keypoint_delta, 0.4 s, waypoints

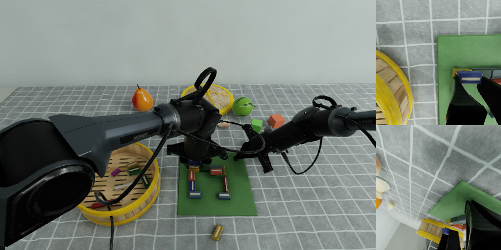R 153 488 380, -60 79 9, 31 34 -89, 0. L 21 463 341, -1 99 17, 100 1 -4, 30. Camera 507, 0 68 73, 100 0 0

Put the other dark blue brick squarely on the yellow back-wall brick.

L498513498493501498504501497
